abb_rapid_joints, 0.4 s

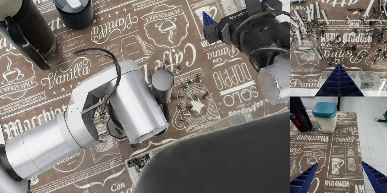R joints 3 -10 0 -121 -13 56 -94, 439 -237 128, 82 9 -57, 13 -99 3, 103. L joints -46 24 -60 -106 45 99 5, 235 24 52, 0 0 -100, 12 -99 0, 1. Camera 142 35 896, 18 -5 -98, -27 -96 0
T_ROB_R: MoveAbsJ [2.6,-9.9,0.3,-121.2,-12.6,55.5,-94.2], vmax, fine, tool0;
T_ROB_R: g_MoveTo 103.4;
T_ROB_L: MoveAbsJ [-45.9,23.9,-59.9,-106.1,44.6,98.8,4.5], vmax, fine, tool0;
T_ROB_L: g_MoveTo 1.0;

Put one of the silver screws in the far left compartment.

T_ROB_L: MoveAbsJ [-48.8,27.8,-64.4,-114.2,50.6,99.2,8.6], vmax, fine, tool0;
T_ROB_L: g_MoveTo 0.0;
